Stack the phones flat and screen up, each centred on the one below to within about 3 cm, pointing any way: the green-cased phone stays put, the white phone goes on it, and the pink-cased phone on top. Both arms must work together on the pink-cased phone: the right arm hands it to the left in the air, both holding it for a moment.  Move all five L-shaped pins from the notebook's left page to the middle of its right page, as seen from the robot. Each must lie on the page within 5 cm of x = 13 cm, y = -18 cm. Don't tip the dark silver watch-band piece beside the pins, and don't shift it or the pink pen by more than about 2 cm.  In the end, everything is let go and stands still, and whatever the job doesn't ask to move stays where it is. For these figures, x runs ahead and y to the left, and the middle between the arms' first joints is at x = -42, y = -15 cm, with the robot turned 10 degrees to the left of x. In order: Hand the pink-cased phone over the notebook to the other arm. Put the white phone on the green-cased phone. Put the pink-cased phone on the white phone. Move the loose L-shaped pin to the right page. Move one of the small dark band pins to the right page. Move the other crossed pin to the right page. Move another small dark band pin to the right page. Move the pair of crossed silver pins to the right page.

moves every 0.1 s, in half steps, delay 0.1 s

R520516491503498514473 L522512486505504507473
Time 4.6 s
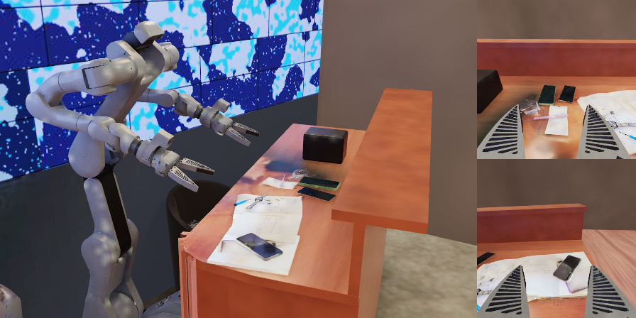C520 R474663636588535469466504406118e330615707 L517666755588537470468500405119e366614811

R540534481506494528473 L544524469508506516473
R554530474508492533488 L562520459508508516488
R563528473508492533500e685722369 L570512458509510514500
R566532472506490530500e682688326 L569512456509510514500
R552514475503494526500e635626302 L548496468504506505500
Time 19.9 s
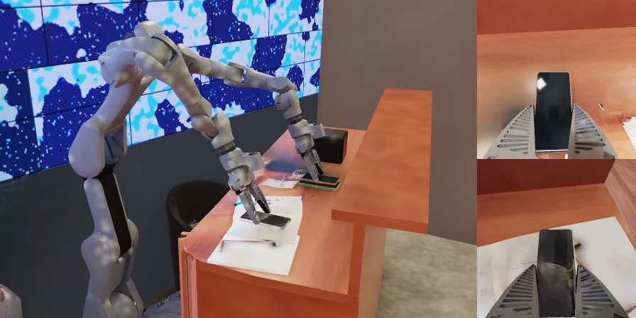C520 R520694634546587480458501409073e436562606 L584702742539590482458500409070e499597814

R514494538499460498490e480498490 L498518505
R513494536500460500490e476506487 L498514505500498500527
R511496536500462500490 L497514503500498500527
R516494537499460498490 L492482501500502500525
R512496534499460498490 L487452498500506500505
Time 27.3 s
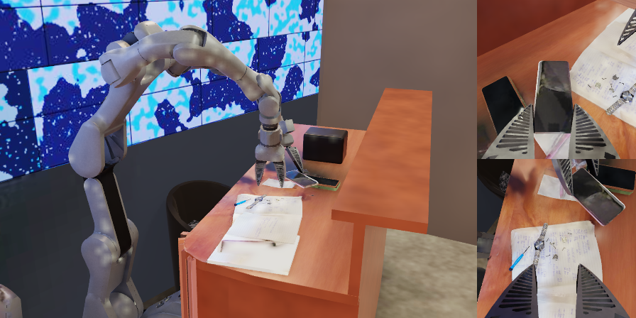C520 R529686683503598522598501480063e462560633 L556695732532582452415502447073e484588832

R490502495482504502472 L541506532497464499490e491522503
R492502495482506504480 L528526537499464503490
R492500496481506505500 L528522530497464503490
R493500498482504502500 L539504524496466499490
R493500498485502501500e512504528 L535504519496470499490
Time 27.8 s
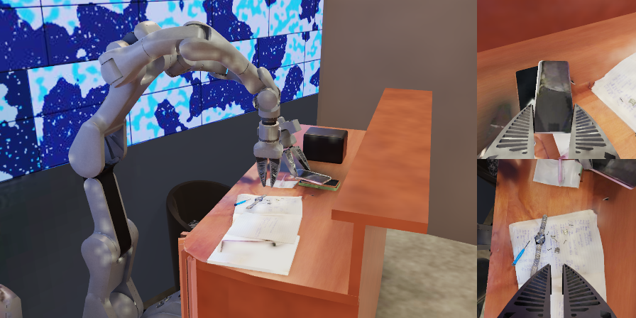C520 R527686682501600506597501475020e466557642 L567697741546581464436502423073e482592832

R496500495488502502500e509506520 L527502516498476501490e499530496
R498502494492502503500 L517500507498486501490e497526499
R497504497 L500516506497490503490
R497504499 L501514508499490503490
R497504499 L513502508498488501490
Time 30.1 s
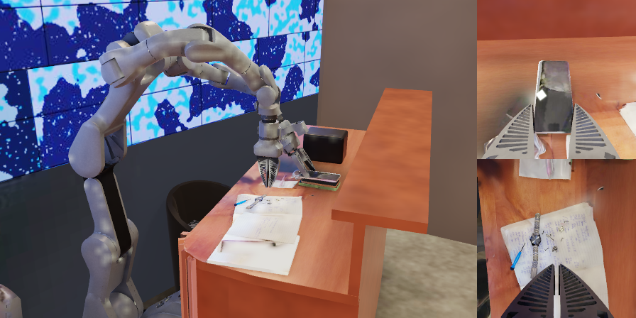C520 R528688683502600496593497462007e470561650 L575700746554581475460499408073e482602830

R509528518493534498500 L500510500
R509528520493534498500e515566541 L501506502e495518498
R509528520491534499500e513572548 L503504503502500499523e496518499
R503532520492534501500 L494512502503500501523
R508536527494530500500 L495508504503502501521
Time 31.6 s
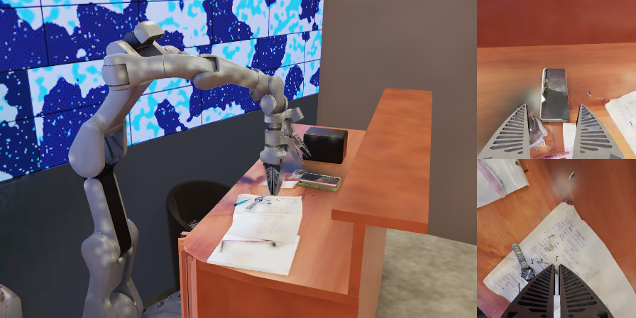C520 R533700693500599484567488426007e473588674 L570685749554580476460499409094e477596835

L465494509
L468498505
L479492507e484512508
L485492505e485524505
L478504499
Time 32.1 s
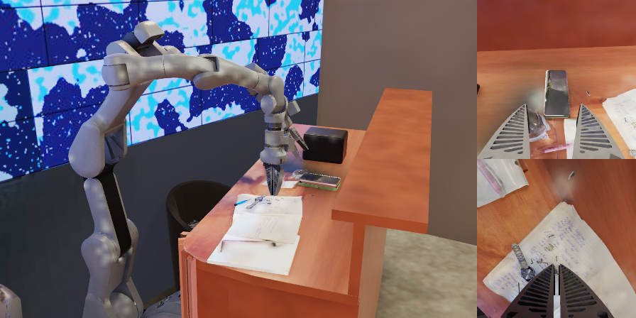C520 R533700692500599484567488426007e473589674 L567680752554580476460500408094e473596837

L482502498
L485496501
L486494503e489516504
L488496502e491520503
L485504495
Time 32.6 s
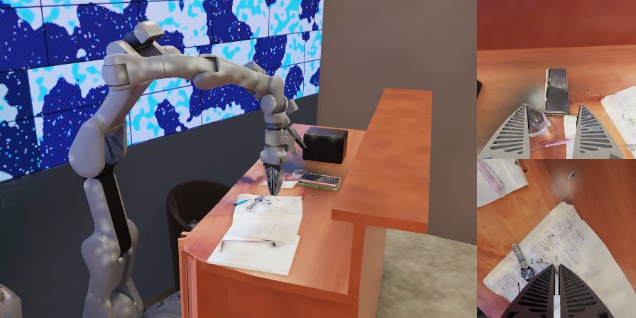C520 R533700692500599484567488426007e473589674 L564678753554581476460500408094e471598838

L492502495
L494502496
L495500498
L495500498
L497500497
hold
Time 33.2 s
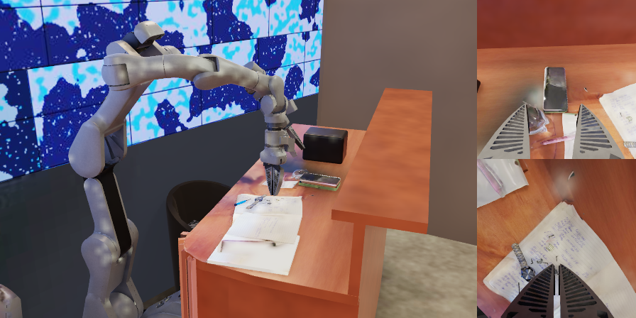C520 R533699692500599484567488426007e473589674 L563678752553581476460499409094e470600838

hold
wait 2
R502522499501492502500
R505544496501484502500
R503536501501486502500
R496522506
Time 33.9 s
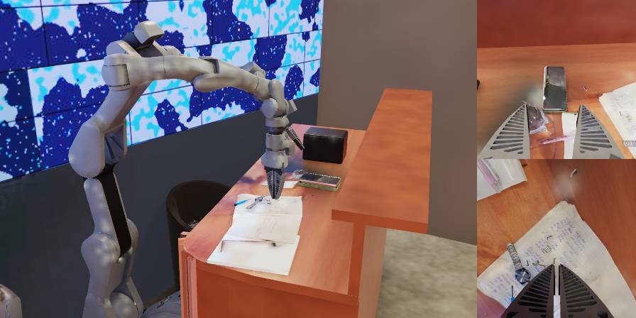C520 R534703691501599485571489430007e473590674 L563679752553581476459499409094e470600838

R499514503
R500512500
R498508501
R499506503
R499506503e496516501
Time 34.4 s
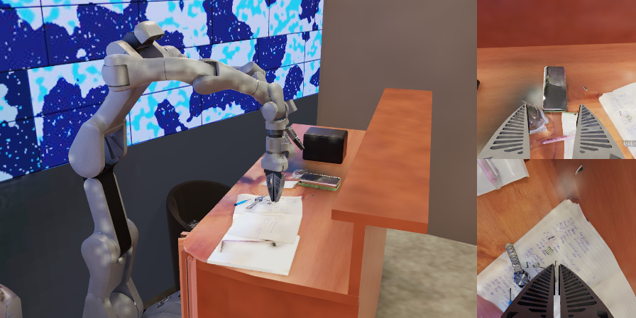C520 R534706691500599485572489431007e473592674 L563679752553581476459499409094e470600838

R499506503e498516501
R494508500
hold
R501502502
hold
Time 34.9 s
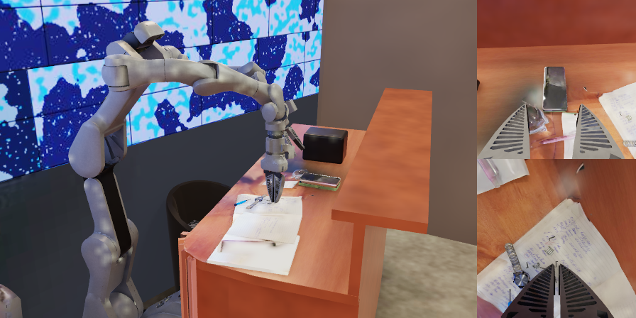C520 R534707691500599485572489431007e473594674 L563679752553581476459499409094e470600838

R501502502
R500500500500502500492
R500500500500502500492
hold
hold
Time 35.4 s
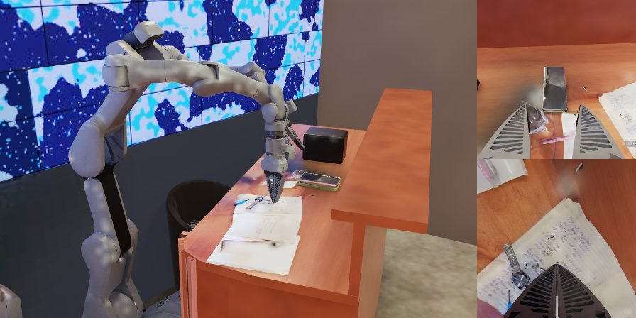C520 R534707691500599485571489431000e472595675 L563679752553581476459499409094e470600838

hold
R501492502
R501484502
R496478489
R493476475
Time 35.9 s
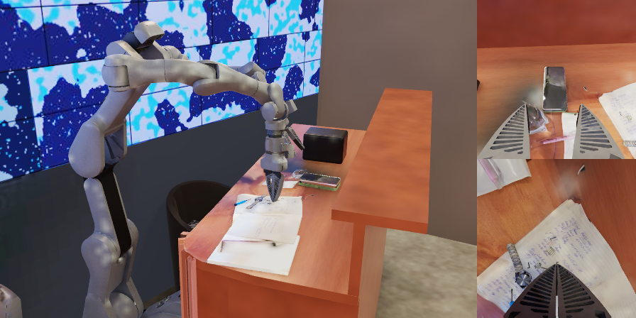C520 R533706692500599485572489431000e473593674 L563679752553581476459499409094e470600838

R495472468
R497468474
R499478485
R502490493
hold
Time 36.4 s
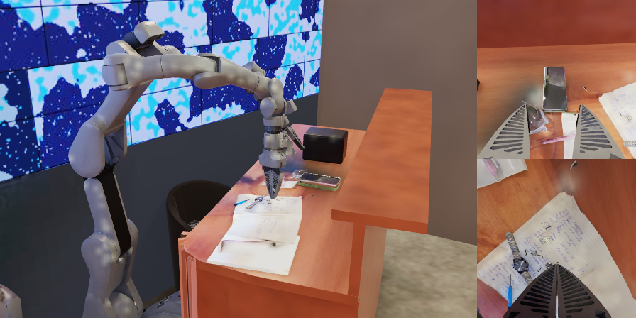C520 R532701687500599485572489431000e474587667 L563679752553581476459499409094e470600838

hold
hold
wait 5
R498498488
R494498477
R493500469
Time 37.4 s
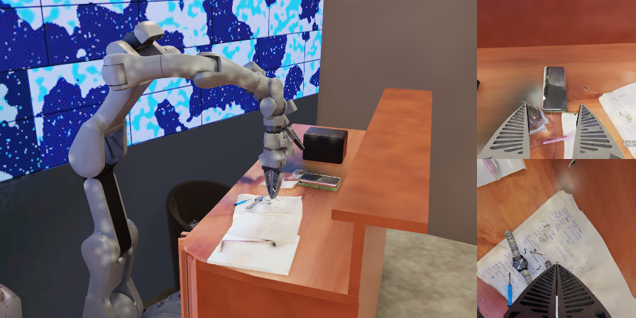C520 R531700685500599485572489431000e474586665 L563679752553581476459499409094e470600838

R495500468
R491500452
R486500437
R490498455
R490500450e493468462
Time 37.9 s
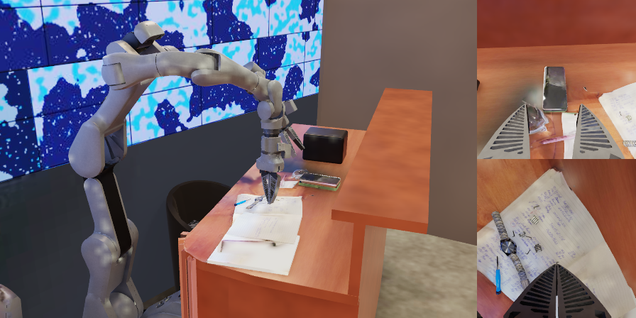C520 R529700675500599485572489431000e473581654 L563679752553581476459499409094e470600838

R486502437e487464454
R491496446
R490498444
R487504430
R490504444
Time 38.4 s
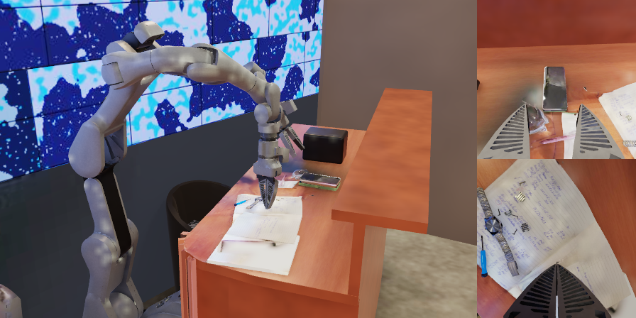C520 R525700662500599485572490431000e470576644 L563679752553581476459499409094e470600838

R493510462
R493520464
R492520473
R493516488
R496510495498498501514
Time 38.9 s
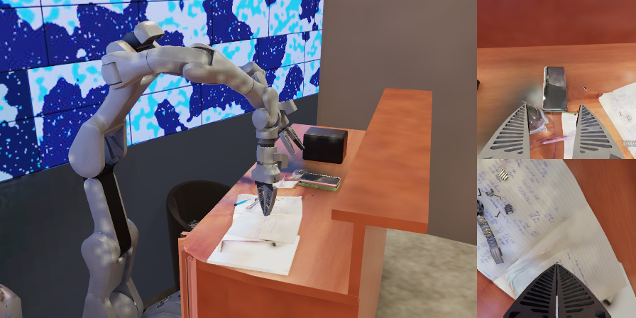C520 R524702655500599485571489431000e468575638 L563679752553581476459499409094e470600838

R497508492498498501511
R497506492498498501510
R496506495
R497506497
R497506497
R496482518499510498500
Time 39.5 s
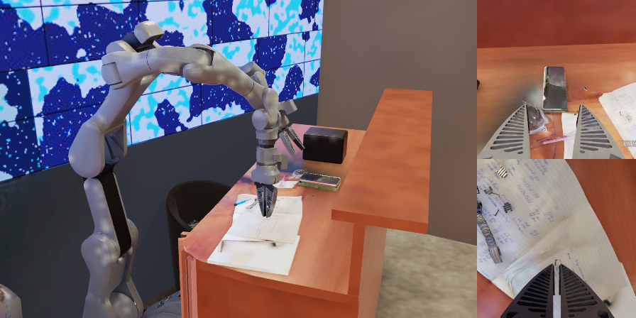C520 R524703654500599485572489431009e468575638 L563679752553581476459499409094e470600838

R495456540501522496500
R497462563502528495500
R499480566502530493500e511488530
R497494556501522496500e510488528
R504494552500520494500
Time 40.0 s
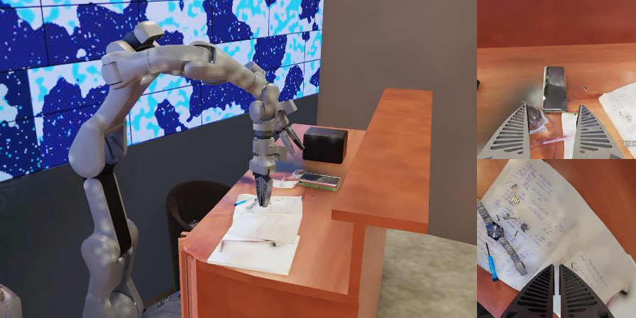C520 R522698666500599486556488418009e469574642 L563679752553581476459499409094e470600838

R502494563500526494500
R501494551500522494500
R503494548500520494500
R499494549501522496500
R500496547499518496500
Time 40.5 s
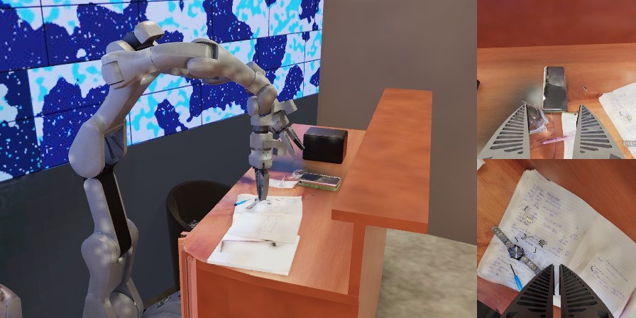C520 R521697680502599486538487408009e471572647 L563679752553581476459499409094e470600838

R503496533499512496500
R503502526501510496500e503516501
R501506521501510497500e501522496
R492510526502510499500
R497508522502508499500
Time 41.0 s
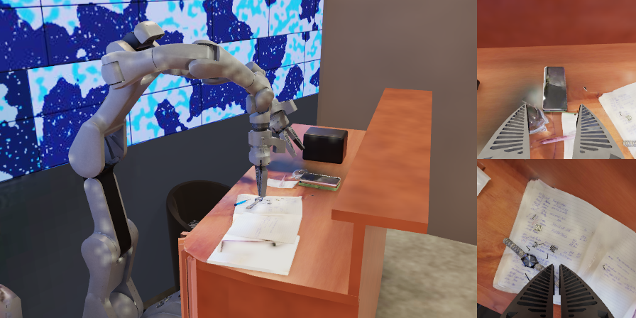C520 R521698687503599485527485405009e472574650 L563679752553581476459499409094e470600838

R497504522502506499500
R498504518
R500504517502504499500e500516500
R498504518502506499500e502516499
R495504517502506499500
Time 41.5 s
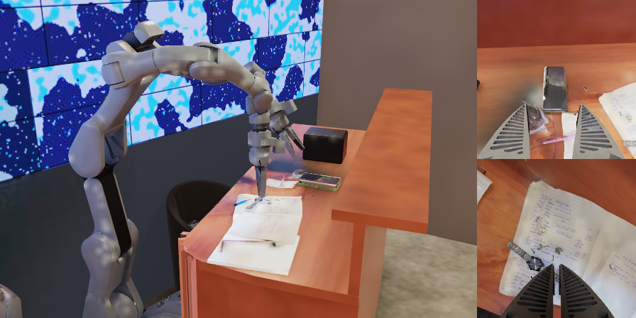C520 R521699690503599485523485404009e472576651 L563679752553581476459499409094e470600838

R497502514
R500500511
R499498509
R499498509
R499498509
R499498509
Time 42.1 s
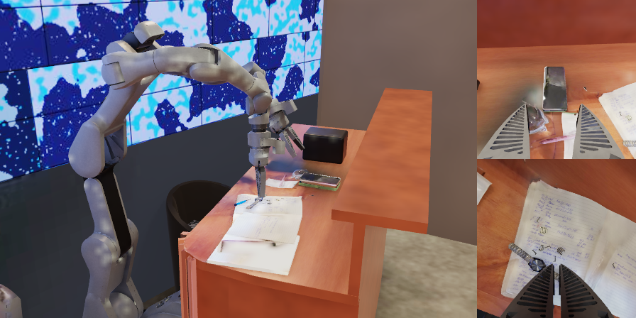C520 R521700691503599485521485403009e472577651 L563679752553581476459499409094e470600838

R498498505
hold
hold
hold
hold
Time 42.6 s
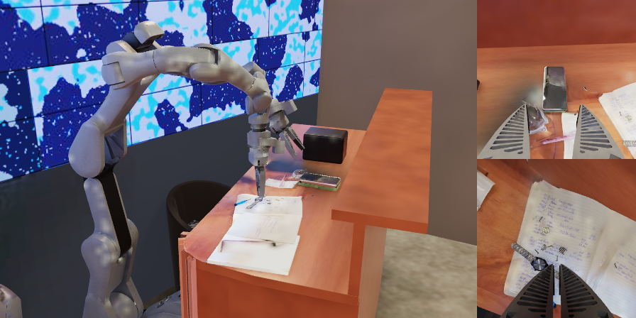C520 R520700692503599486521485403009e472577651 L563679752553581476459499409094e470600838

R508522499501498502500
R516542496499494503500
R508538497499494503500
R496524495
R497514491e498522494
R498510490e498520494
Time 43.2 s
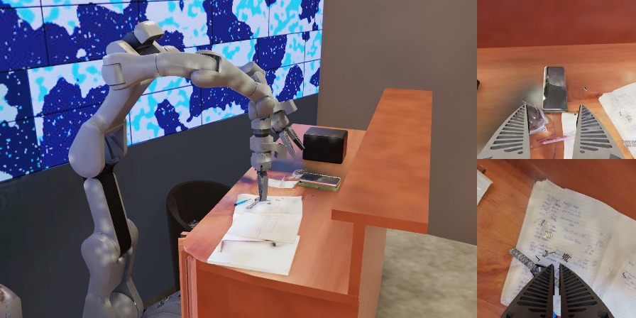C520 R523705692503599486523486404009e473583654 L563679752553581476459499409094e470600838

R498508494
R500506494
R501504496
R501504496
R502504495
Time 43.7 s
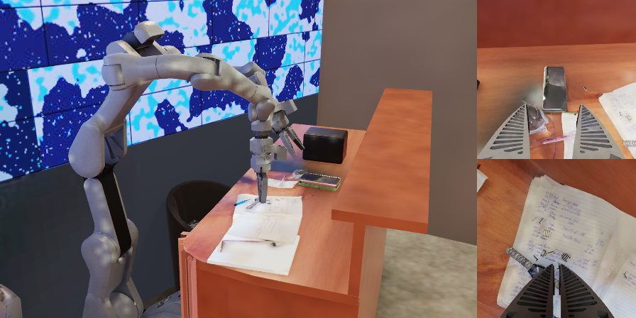C520 R522707692502599486523486404009e473585653 L563679752553581476459499409094e470600838

R502504495
R501504496
R501504496
hold
R499502498500500500490
R499502498500500500490
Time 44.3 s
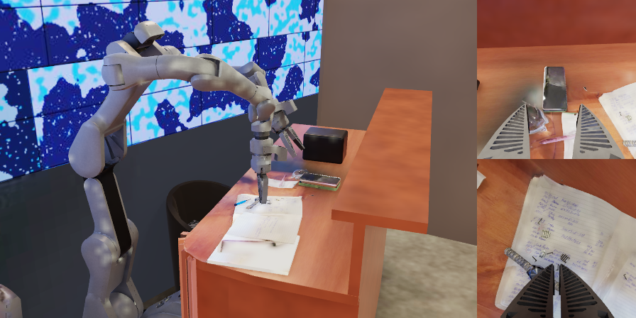C520 R522707691502599486523486404005e473586653 L563679752553581476459499409094e470600838

hold
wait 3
R500492500
R501484502
R497478491
R493474479
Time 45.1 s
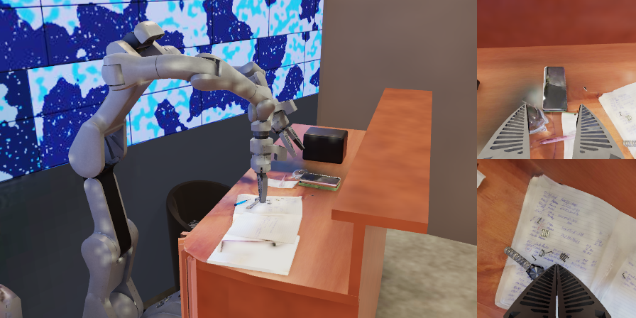C520 R522706691502599486524486404000e472585652 L563679752553581476459499409094e470600838

R496470476
R500468481
R501478491
R502488499
R501494504
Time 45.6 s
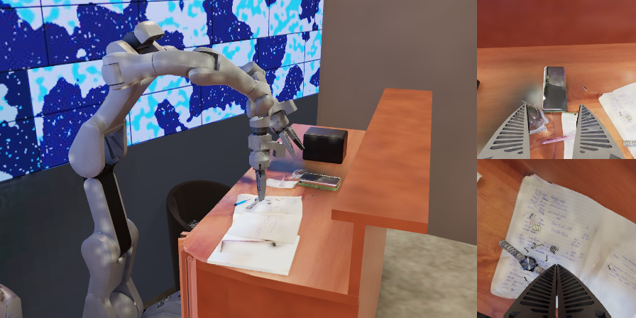C520 R521702686502599486524486404000e472580648 L563679752553581476459499409094e470600838

R501494504
R501494504
R501494504
R501496504
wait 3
R497498510500500500514
R495498517502500499511
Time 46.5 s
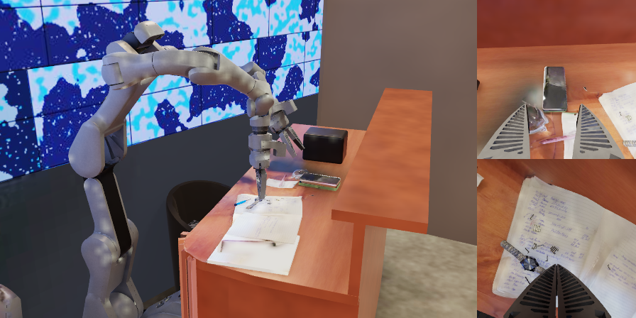C520 R521701687502599486523486404000e472579648 L563679752553581476459499409095e470600838

R498498518502498499510
R499498515
R498498513
R498498513
R500498513
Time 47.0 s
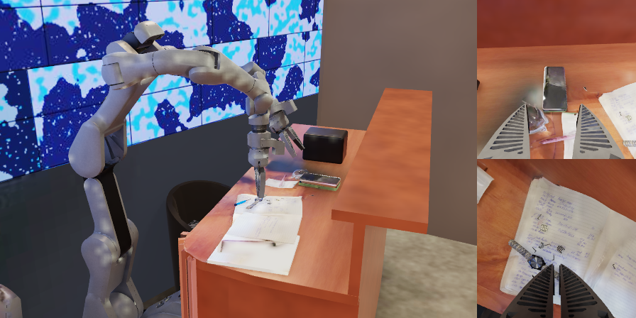C520 R520700690502599487524486404009e472579649 L563679752553581476459499409095e470600838

R500500513502500499500
R501500508
R501500504
hold
hold
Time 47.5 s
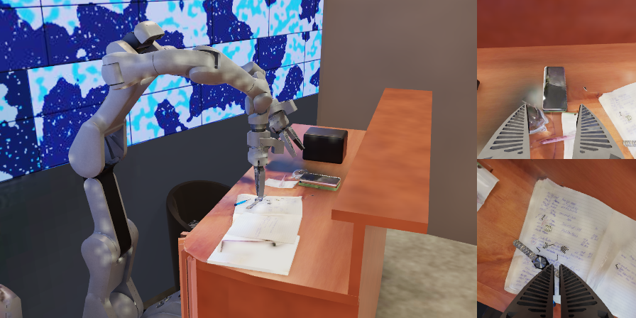C520 R520700692502599487524487404009e472579650 L563679752553581476459499409095e470600838

hold
R513522502
R522544501
R509540501
R497526497
R495518493
R495514491
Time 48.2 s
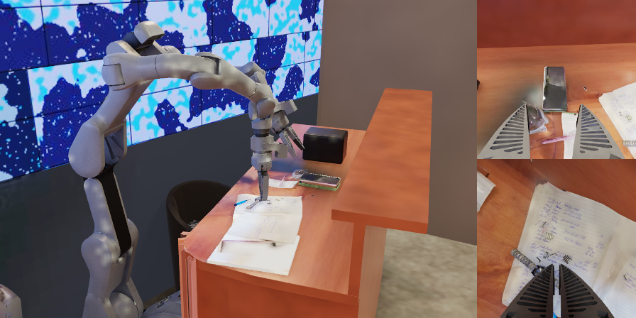C520 R523705693503599488524488404009e473584652 L563679752553581476459499409095e470600838

R495512491
R497510492
R497510492
R497510492
R495508491
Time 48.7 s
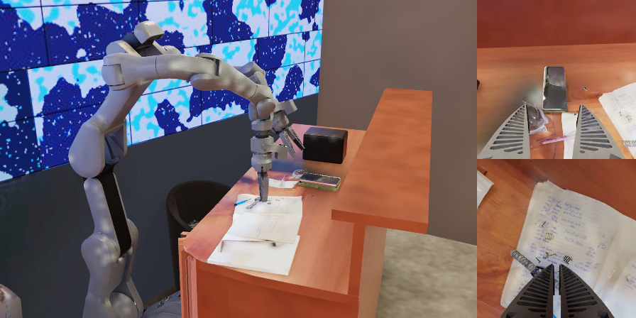C520 R523706693503599488524488404009e473585652 L563679752553581476459499409095e470600838

R495508491
R497508491
R498506494
R499506498
R499504498502500499490
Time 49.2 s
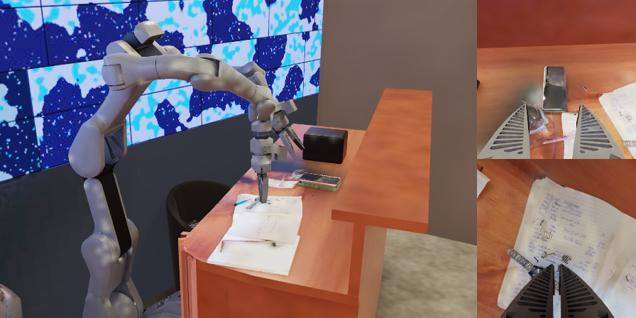C520 R523707692503599488524487404009e472585652 L563679752553581476459499409095e470600838

R499502498502500499490
hold
hold
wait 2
R502490499
R501484502
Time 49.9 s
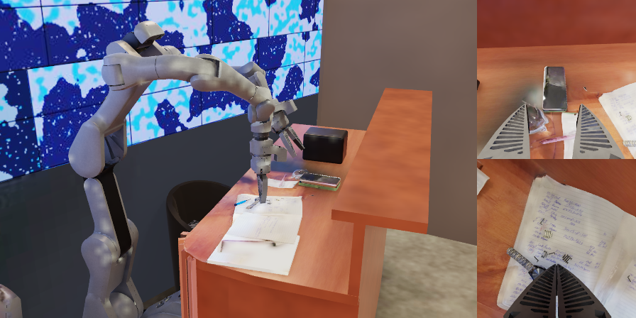C520 R522707692503599489524488404000e472585651 L563679752553581476459499409095e470600838

R497478491
R493476479
R494472479
R496470484
R500480494
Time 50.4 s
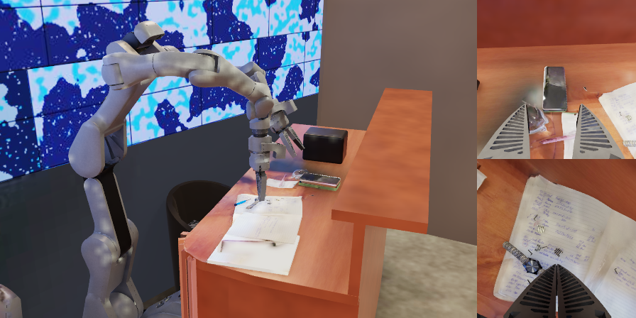C520 R521703688503599488524488404000e471581647 L563679752553581476459499409095e470600838

R502490499
R499496504
R499496504
R499496504
R499498504
R501498504
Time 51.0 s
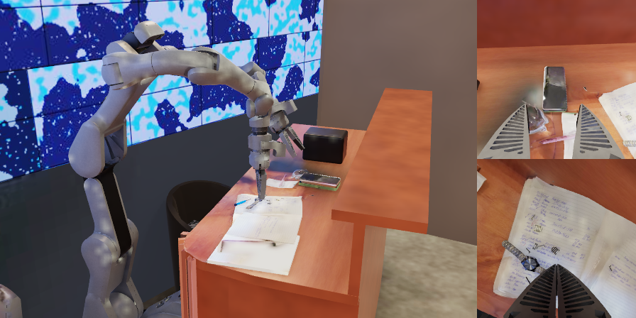C520 R521701687503599488524488404000e471579646 L563679752553581476459499409095e470600838

hold
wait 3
R497500480
R496500459
R498500435
R496500418
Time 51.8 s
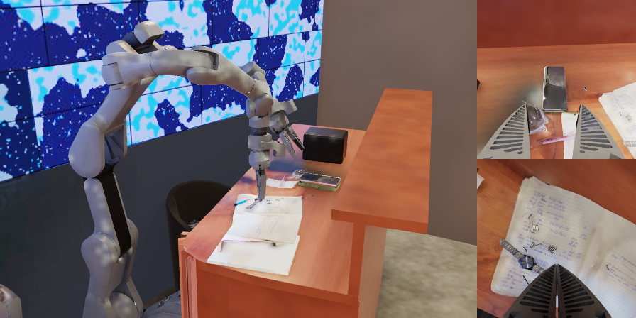C520 R521701684503599489524489404000e470578643 L563679752553581476459499409095e470600838

R496502431
R497502433
R496502425
R494502432e480508463
R494502432e480512463
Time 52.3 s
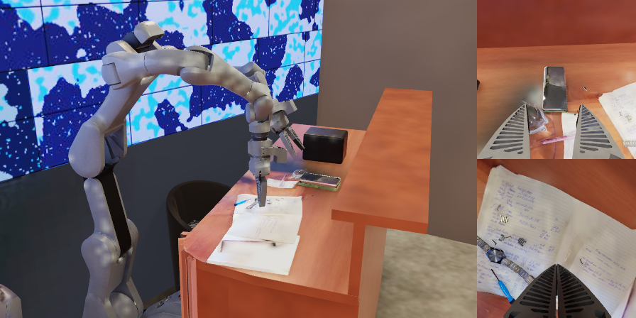C520 R521700668503599489524488404000e466577634 L563679752553581476459499409095e470600838

R491506429
R492506443
R493514458
R494524460
R492524467
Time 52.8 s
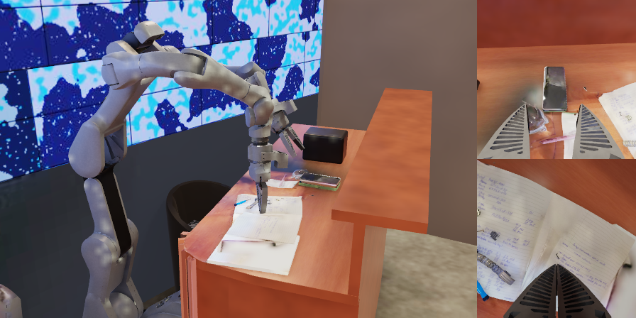C520 R521701655504599489524488404000e462578627 L563679752553581476459499409095e470600838

R491518480
R492512490499500503514
R494508489499500503509
R495508491498500501508
R495506491
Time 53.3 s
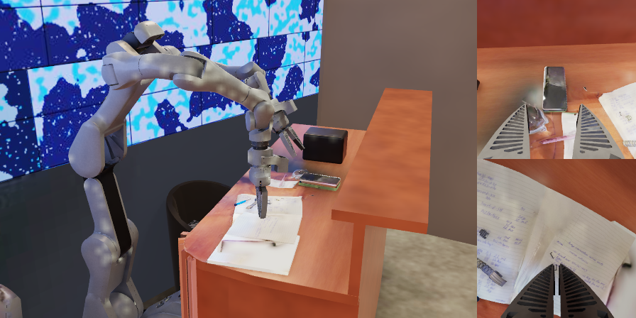C520 R520703653503599489524489403008e461580626 L563679752553581476459499409095e470600838

R495506493
R498504494
R500480513501490502500
R502456529501480502500
R508460559503472501500
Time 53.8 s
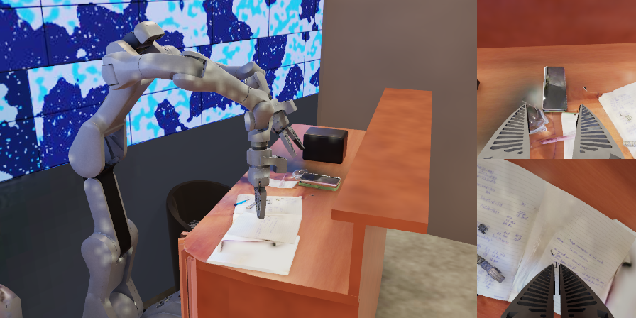C520 R519702653502599489528489405008e462579627 L563679752553581476459499409095e470600838

R512478574503470501500
R506492568503476501500
R504496569503476501500
R504498575503474503500
R502498571503476503500
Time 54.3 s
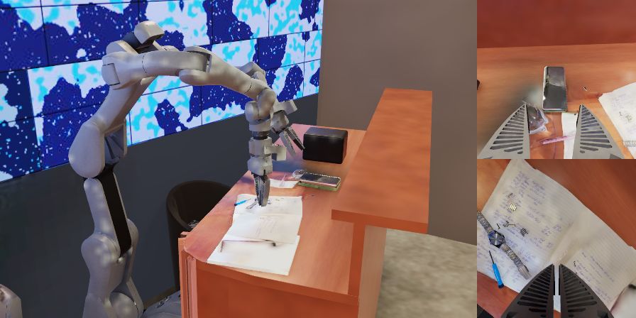C520 R521698668504600491548491413008e466577634 L563679752553581476459499409095e470600838

R502500570503476501500
R504498575503474501500
R502498571503476503500
R503498567503476503500
R502498565503478501500e513488548
